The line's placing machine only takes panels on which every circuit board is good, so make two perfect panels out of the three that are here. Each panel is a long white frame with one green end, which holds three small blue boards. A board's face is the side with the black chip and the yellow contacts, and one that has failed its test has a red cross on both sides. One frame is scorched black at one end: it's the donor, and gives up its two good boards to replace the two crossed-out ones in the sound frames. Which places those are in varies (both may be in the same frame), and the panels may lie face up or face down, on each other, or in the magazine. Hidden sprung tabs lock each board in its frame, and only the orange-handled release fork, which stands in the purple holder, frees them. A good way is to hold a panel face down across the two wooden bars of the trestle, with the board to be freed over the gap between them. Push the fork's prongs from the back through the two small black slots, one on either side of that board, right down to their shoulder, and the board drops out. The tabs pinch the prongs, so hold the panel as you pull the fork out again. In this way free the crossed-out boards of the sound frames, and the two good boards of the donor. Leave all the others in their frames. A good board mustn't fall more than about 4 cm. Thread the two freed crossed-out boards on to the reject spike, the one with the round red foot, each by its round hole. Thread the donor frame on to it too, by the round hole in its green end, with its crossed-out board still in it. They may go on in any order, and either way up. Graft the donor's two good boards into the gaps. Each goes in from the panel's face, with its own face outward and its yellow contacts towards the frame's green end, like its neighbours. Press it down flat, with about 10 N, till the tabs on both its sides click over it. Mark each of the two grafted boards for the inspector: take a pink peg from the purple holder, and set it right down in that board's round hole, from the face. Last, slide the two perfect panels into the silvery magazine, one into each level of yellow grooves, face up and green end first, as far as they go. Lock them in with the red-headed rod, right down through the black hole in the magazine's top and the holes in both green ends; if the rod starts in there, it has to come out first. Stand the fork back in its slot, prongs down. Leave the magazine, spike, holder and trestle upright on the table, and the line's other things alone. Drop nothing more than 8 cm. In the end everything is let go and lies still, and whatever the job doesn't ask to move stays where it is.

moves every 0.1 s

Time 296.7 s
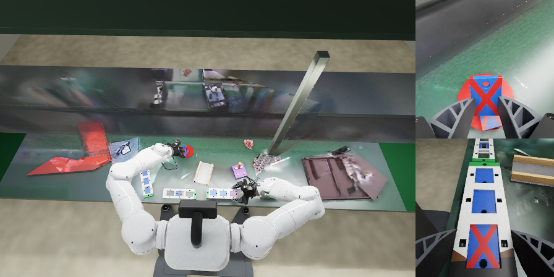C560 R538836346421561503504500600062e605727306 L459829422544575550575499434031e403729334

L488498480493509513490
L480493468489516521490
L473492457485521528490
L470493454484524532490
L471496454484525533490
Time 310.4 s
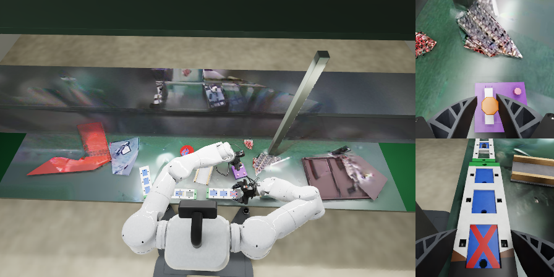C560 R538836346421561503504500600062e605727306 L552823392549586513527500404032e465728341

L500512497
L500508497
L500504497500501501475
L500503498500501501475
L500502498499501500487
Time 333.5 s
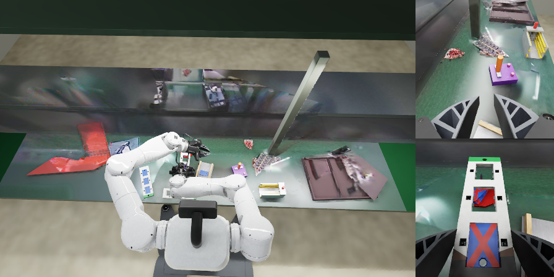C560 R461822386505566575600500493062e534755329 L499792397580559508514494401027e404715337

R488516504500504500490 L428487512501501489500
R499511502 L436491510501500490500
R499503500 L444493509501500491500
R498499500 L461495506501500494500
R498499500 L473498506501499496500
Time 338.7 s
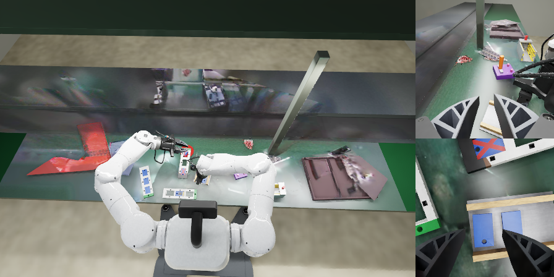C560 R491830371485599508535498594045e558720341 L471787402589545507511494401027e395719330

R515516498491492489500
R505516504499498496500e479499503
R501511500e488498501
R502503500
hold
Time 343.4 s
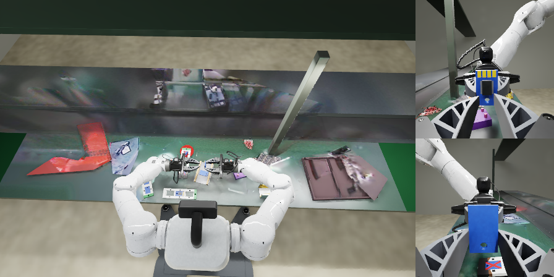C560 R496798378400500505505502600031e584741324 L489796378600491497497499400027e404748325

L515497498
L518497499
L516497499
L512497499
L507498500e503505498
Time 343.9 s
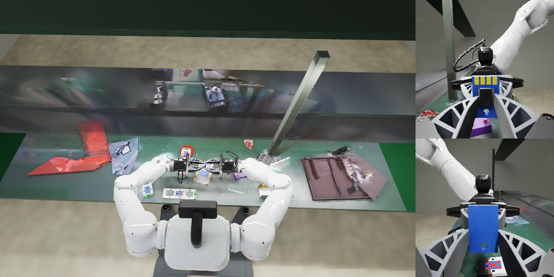C560 R496798378400500505505502600031e584741324 L495795378600491497497499400027e405747326

L505499500e503506497
L502499500500500498473
L501500500500500499473
L501499500500500500487
L501499499500501500488
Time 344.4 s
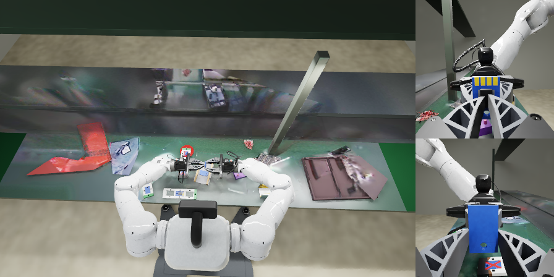C560 R496798378400500505505502600031e584741324 L496795378600491497497499400013e405749325

L501499499500501500489
L502499499500501500489
hold
hold
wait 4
R499500500500500500514
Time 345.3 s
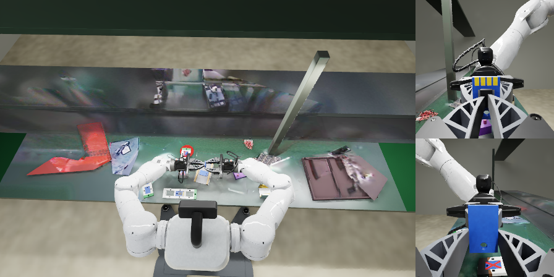C560 R496798378400500505505502600032e584741324 L496795378600491496496499400013e405749325

R499500500500500500510
R500500500500500500506
L497501502
L497501502
L498501502
L498500502
L498500501
R512499500 L485502501500499501490
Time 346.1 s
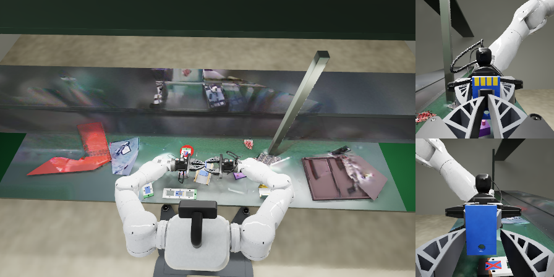C560 R497798377400500504504502600040e585740324 L496794377599491495495499400013e404747325

R524498500 L472505501500499503490
R542504503500501492500 L458515492502497519490
R554510504500501485500 L450523482503496533490
R564514506500501478484 L442522475505497541490
R565519505500500473484 L443523474506496544490
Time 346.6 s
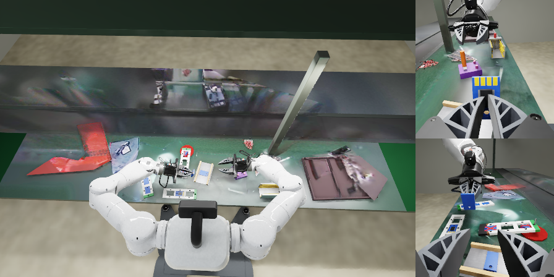C560 R521803378403525504505502600030e593732320 L474808368591542499499501400013e385730316

R565523506500500472491e518477489 L446524474507496543490
R563526506500500473500e512483492 L447527474506497543490
R561529507500501474500 L450532473506497543490
R560532507500500474500 L452535473506497542490
R548533505500500480500 L463536475504498534490
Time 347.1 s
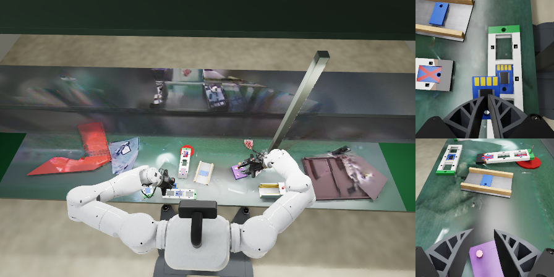C560 R552819380425566503504501600025e597724318 L445826355533594511500512401013e376719304

R536532505500500485500 L472536479503500527490
R519528501500500491500 L486531485501501515490
R507522500500500496500 L498525490499501504490
R501512499 L498514497
R500505500 L499506497
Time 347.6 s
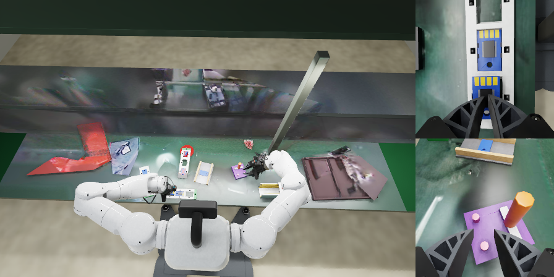C560 R559829380433574502504501600025e594728320 L440837350514598513497513401013e378722309

hold
hold
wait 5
R500504500 L499501501
R501509500 L498502501
R500513500 L499504500
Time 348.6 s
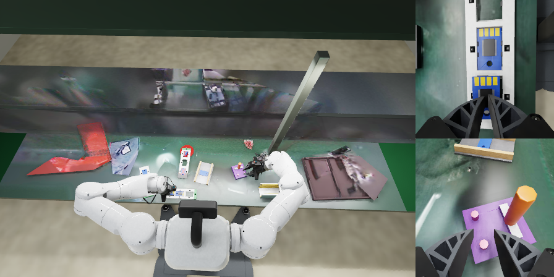C560 R559831380433574503504500600025e593729321 L439838350514598513498513401013e379722309

R500514500 L500505499
R499512500 L500505499
R500509500 L500504499
R500505500 L499502498
R500503500 L498501497
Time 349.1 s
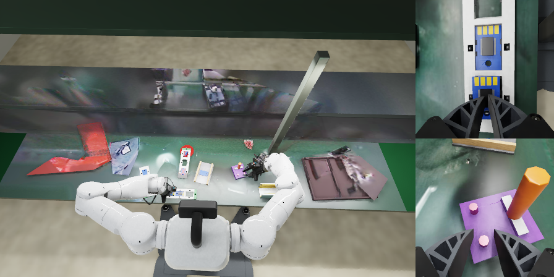C560 R560836380433575503504500600025e590733322 L439840350514598513498513401013e379723310

R499501500500500500475 L498501497496500500490
R499500500500500500475 L499501498492501500490
R499499500500500500489 L499501501491501502490
R500499500500500500491 L499501502491501504490
R500499500500500500491 L500502503495501507490
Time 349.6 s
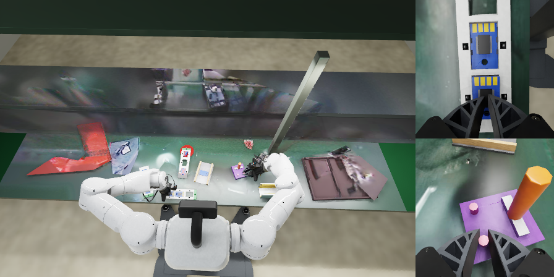C560 R559837380433574503504500600011e590734322 L439841349511599500496500400013e382723315

R501499501500500500491 L500502504499501509490
L500503502501501508490
L500503501501500507490
L500503500500500504490
L501501499
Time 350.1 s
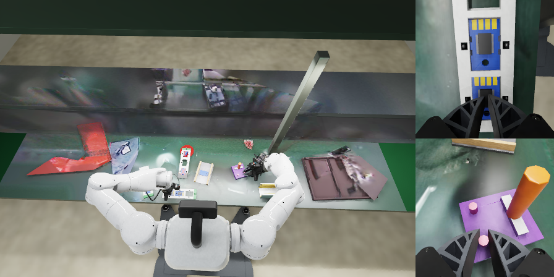C560 R560837381433575503505500600011e590734322 L439842350500600500496500400013e386724320

hold
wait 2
R500497500 L500503500
R500494500 L500506500
R501489500 L500505499
R501486500 L500503499
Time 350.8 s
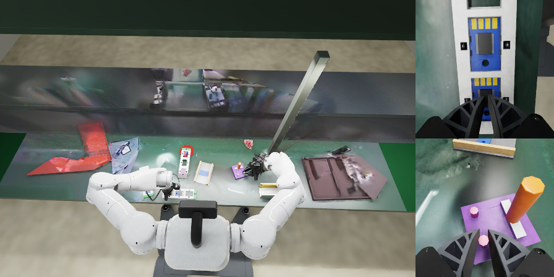C560 R559833381433574503504500600011e592731321 L439842350500600499496499400013e387725321

R501485501 L500503499
R501485500 L500503499
R502491500 L500503499
R502498500 L500503499
L500503499
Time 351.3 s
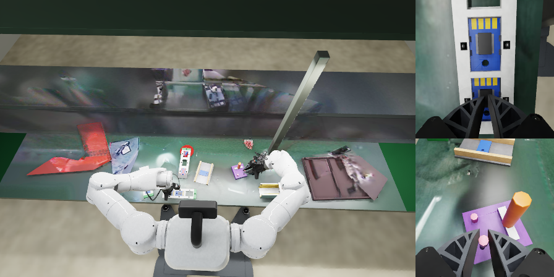C560 R559829381433574503504500600011e594728320 L439842350500600499497499400013e387725321

L500503499
L500503499
L500503499
L500503499
L500503499
L500503499
L499503499
L499503499
L500503499
L500503499
R488499497 L499503499500500500514
R476498494 L499503499500500500510
R454495488500501501491 L500488500500500500506
R441494485 L500474499
R431492480500500501491 L503459518501500488500
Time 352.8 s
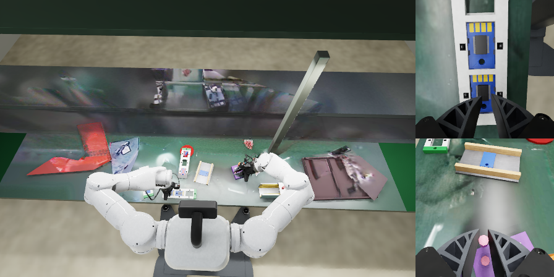C560 R541829377434575505508500600011e596723320 L440836350504600498495498400021e385722319

R430492481500501501491 L505453533501500477500
R429492480 L500450550501497469500
R428492481500500502491 L501450557501497463500
R427493482500501502491 L497458555501496466500
R428496480 L497468547500497469500e509506514
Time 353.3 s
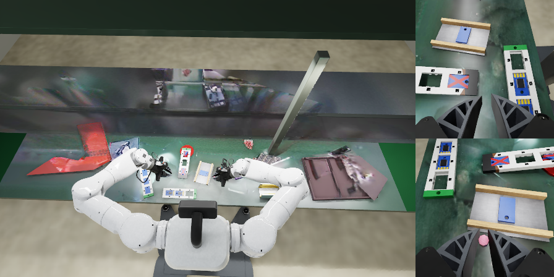C560 R510827370434575508512500599011e592722324 L444814371556583497496500400021e379717311

R428498478500500501491 L499482532499499478500e512508518
R428499479 L498492521499499488500
R427500478499500501491 L501496509499500494500
R428501480500501501491 L500500503
R427502480
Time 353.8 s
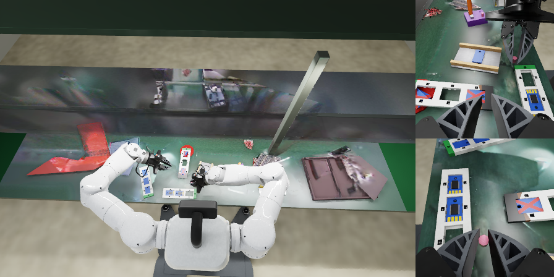C560 R471828360435575510515499599011e573731334 L444808380573568497496499400021e383720317

R428503479499500501491
R430504482500501501491
R432504482500501501491
R442508484500501501491
R452511487
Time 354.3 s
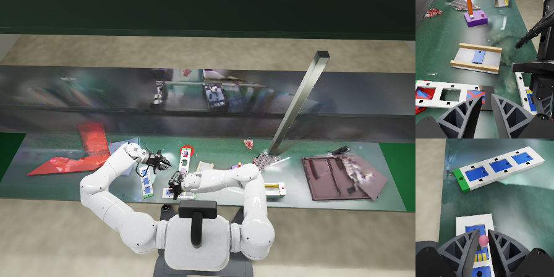C560 R440832352434575512517500598011e550741337 L444808380573568497496499400021e383720317

R473516493
R488516497
R497510500
R498503499
R498499499
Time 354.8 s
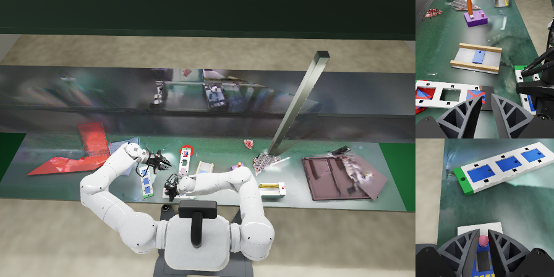C560 R435837351435575512518500598011e543746335 L444808380574568497496499400021e383720317

R498499499
R498499499
R499498500
R499498500
R499499500e502504498
R499499500e502504498
hold
R499498500
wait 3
R499502499
R500505499
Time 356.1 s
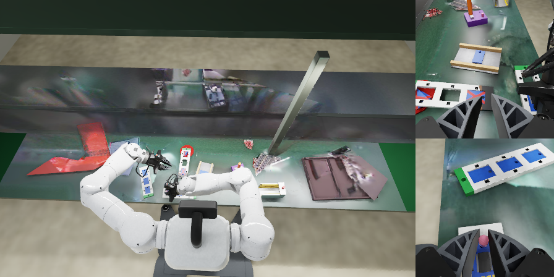C560 R435837351434575512518500598011e543747335 L444808380574568497496499400021e383720317

R500506499
R499506499
R499506499
R499506499
R499506499
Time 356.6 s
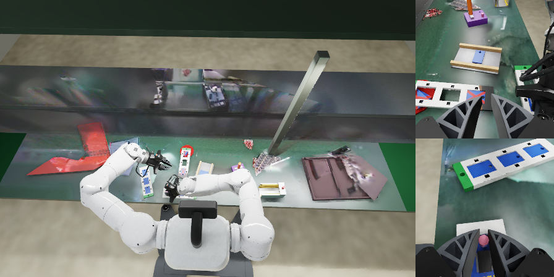C560 R435840351434575512518500598011e542748334 L444808380574568497496499400021e383720317

R499505499
R499503499
hold
hold
hold
R499500499500501500514
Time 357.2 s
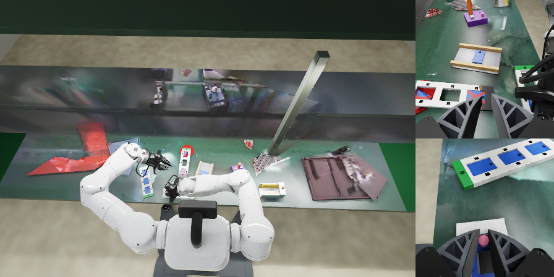C560 R435841351434575512518500598012e542749334 L444808380574568497496499400021e383720317

R499500499500501500510
R499500499499500500507
hold
hold
hold
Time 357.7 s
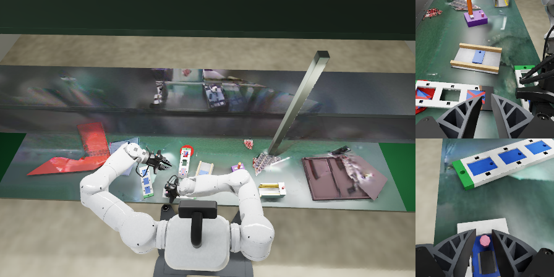C560 R434841350434575512518500598020e542748334 L444808380574568497496499400021e383720317

R500487501
R501476502
R514472511500500497500
R527477516499501492500
R543481526498502488524
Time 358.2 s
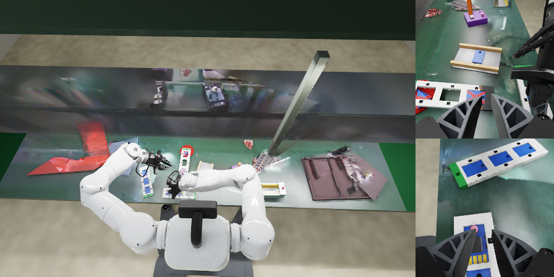C560 R440833353439579511519501598020e547742337 L444808380574568497496499400021e383720317

R551484529497502486524
R558488535498503484514
R558490533498503484500
R559494533497503483500
R560497535497503483500
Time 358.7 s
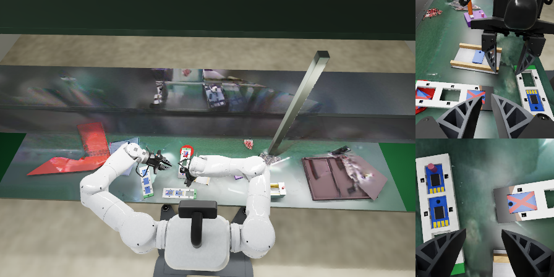C560 R469827367465593506523502597043e555728341 L444808380574568497496499400021e383720317

R559500535497503484500
R559503534498503484500
R548508528498502486500e486485504
R538513522499501489500e482491503
R521516513500500493500
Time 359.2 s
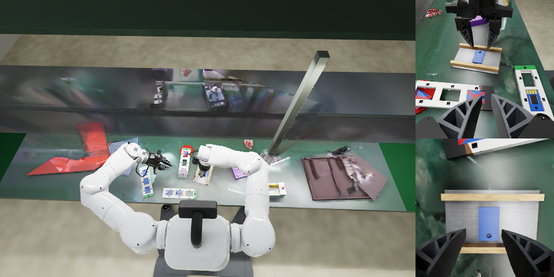C560 R494830381489599502526501596043e551719342 L444808380574568497496499400021e383720317

R509517506500501497500
R501511500
R502504500
hold
hold
R500506501501499500500
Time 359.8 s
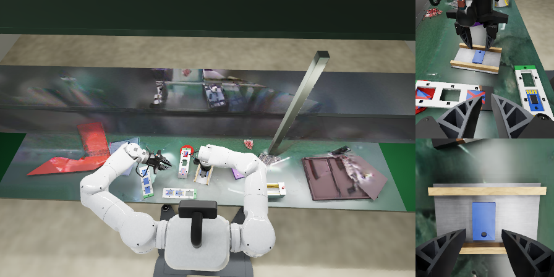C560 R497835383492600502527500596043e549722342 L444808380574568497496499400021e383720317

R500511501501498500500
R501516499
R501517499
R501515499
R500511499
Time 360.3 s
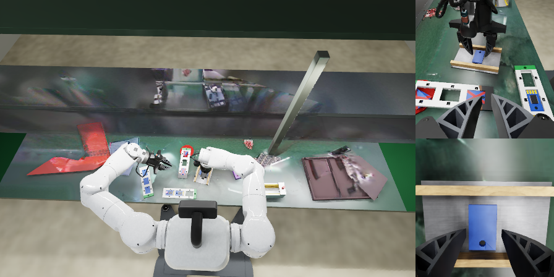C560 R497841383492600502526500597043e547726342 L444808380574568497496499400021e383720317

R500507499e492501500
R500505499e493499500
R501501502500499499474
R500500502500500499474
R500500501501500500485
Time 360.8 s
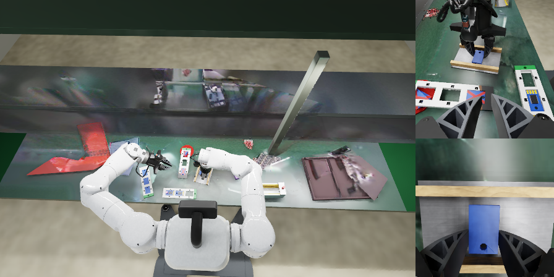C560 R497843383492600502526500597031e544726342 L444808380574568497496499400021e383720317

R501500500501500500487
R500500499500500500487
R500500500500500500487
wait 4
R500488500 L510495500500500493500
R500477500 L521490499500500486500
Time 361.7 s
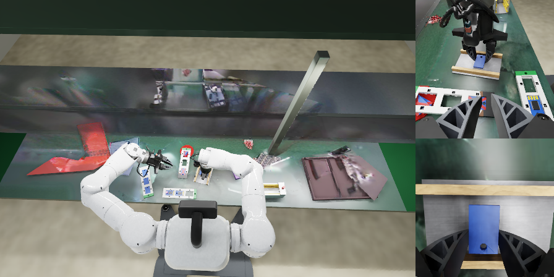C560 R497842382492600502525500597031e545725342 L446806380576564497496500400021e383720317

R499464501503498516490 L538485497499500476500
R498459497504496531490 L551480496498500468500
R506459496504497537490 L558486495498500464500
R504461494505497540490 L562491494498500461500
R505463493505497541490 L557499492497500469500
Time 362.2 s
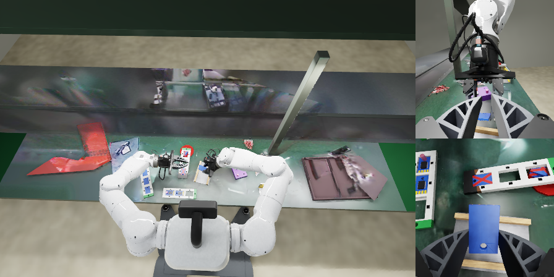C560 R494822382442581508517503598031e575717336 L471795380599511497497502400021e393737323

R505466493504496541490 L550504492497500478500
R505468494505496540490 L534501496498500489500
R506469497505497539490 L524502497499500497500
R505474498504498533490 L510500500
R504479500503498528490 L504499499
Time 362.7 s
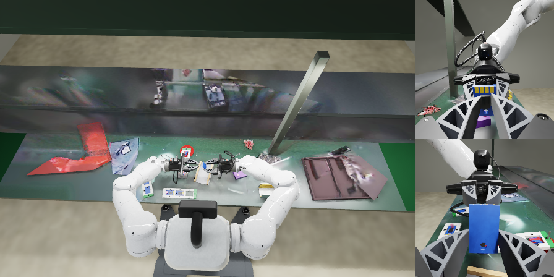C560 R495802378402517505505502600031e586734325 L487796378600491497497499400021e403748325

R502484500503498520490
R500492501502500512490
R500495501501500506490 Le500504497
Re499507497 Le500504497
hold
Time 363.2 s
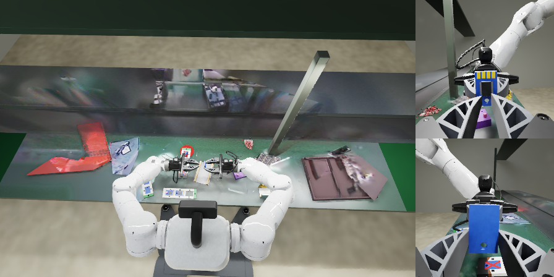C560 R496798378400501504504500600031e584742324 L488795378600491496496500400021e403748324

hold
hold
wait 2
L505499501
L511498501
L516497499
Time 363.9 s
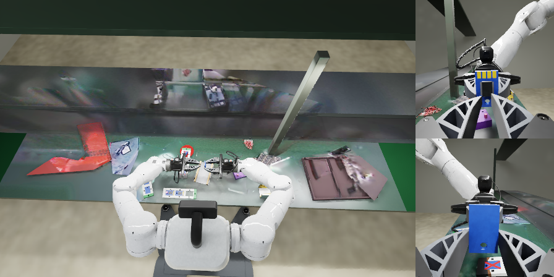C560 R496798378400500504504500600031e584742323 L490795378600492497497499400021e403748324

L518496499
L515497499
L511498499
L507499500e503505499
L505499500e503505498
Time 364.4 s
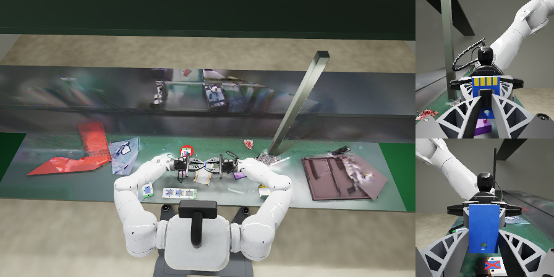C560 R496798378400501504504500600031e584742323 L495794378600492497497499400021e405749325

L502498500500500498479
L501500499500500499479
L501500500500500499488
L501500500500500500488
L501499500500500500488
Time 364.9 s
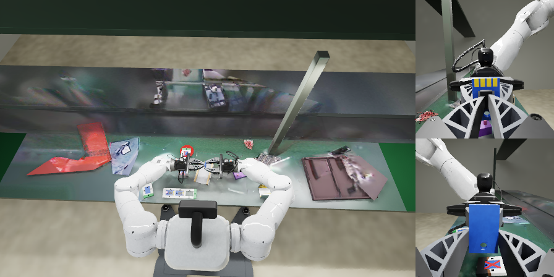C560 R496798378400501504504500600031e584742323 L496794378600491497497499400013e405750324

hold
hold
hold
hold
R499500500500500500514
R499500500500500500510
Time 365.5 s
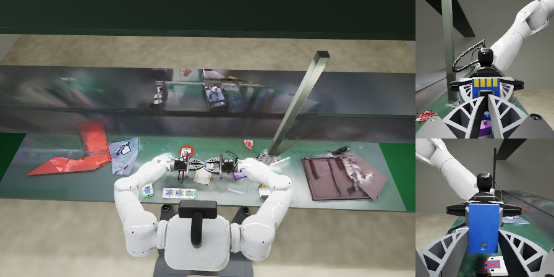C560 R496798378400501504504500600037e584742323 L496794378600491497497499400013e405750324

R499500500500500500506
hold
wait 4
R511499499 L489502500
R522499499 L478504500499500501490
R540504502497506490500 L474513492493504512490
